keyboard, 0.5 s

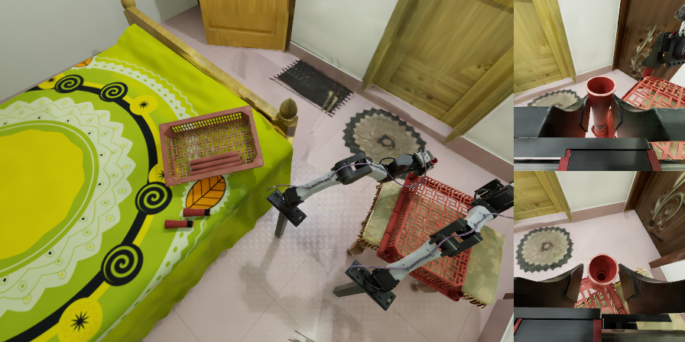R 1094 1069 463, 81 33 49, 52 0 -85, 71. L 838 1050 626, 96 -15 23, 23 0 -97, 38. Camera 1220, 0 87 49, 100 0 0

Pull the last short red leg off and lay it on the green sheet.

R> x71 L> a88 r24 w76 k11 q11 l2 x38
